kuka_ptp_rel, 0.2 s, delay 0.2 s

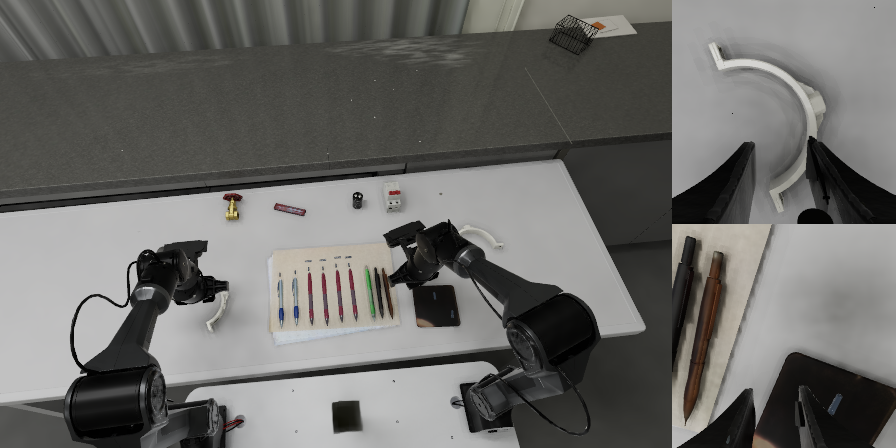R joints 22 90 -51 1 52 4, 256 -179 64, 2 1 -100, 33 -94 -1, 20. L joints 1 79 -45 -4 43 2, 261 294 87, 27 1 -96, 2 -100 0, 29. Camera -109 9 942, 52 -2 -85, -8 -100 -2

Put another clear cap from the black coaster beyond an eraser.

R: PTP_REL {A1 -2.01, A2 -0.98, A3 1.82, A4 -0.18, A5 -0.67, A6 2.46}
R: GRIP(20.3)
L: GRIP(30.4)
